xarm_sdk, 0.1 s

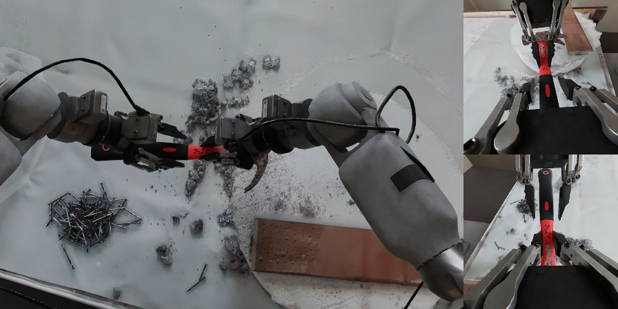R 454 137 179, -12 69 -71, 99 17 0, 20. L 447 175 184, 12 -70 -71, -99 -17 0, 48. Camera 148 19 1288, 27 6 -96, 21 -98 0
right.set_servo_cartesian([453.7, 137.0, 179.4, -179.7, -44.7, 99.7])
right.set_gripper_position(169)
left.set_servo_cartesian([447.0, 175.3, 184.0, 179.9, -45.1, -80.1])
left.set_gripper_position(404)

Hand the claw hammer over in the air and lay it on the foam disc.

right.set_servo_cartesian([453.6, 130.0, 179.6, -179.7, -44.9, 99.6])
right.set_gripper_position(0)
left.set_servo_cartesian([440.0, 188.6, 207.7, 180.0, -44.2, -80.1])
left.set_gripper_position(403)
